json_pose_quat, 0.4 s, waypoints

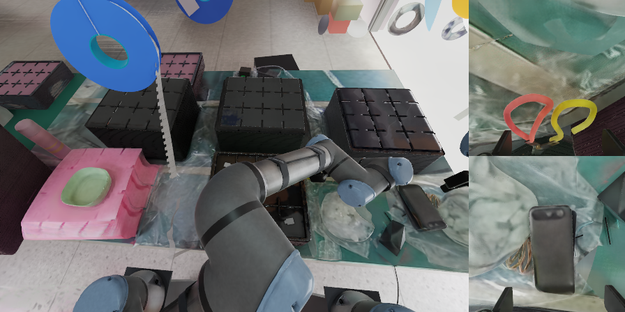R 363 -623 181, 0 0 -100, -16 99 0, 87. L 488 -258 42, 43 45 -78, -66 75 6, 87. Camera 76 -1 764, 53 9 -84, 8 -100 -5
{"right": {"position": [0.363, -0.623, 0.181], "rotation": [0.002, -0.080, 0.997, 0.000], "gripper": 0.087}, "left": {"position": [0.488, -0.258, 0.042], "rotation": [0.296, -0.326, 0.886, 0.144], "gripper": 0.087}}

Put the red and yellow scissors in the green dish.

{"right": {"gripper": 0.088}, "left": {"position": [0.495, -0.251, 0.017], "rotation": [0.295, -0.326, 0.887, 0.145]}}
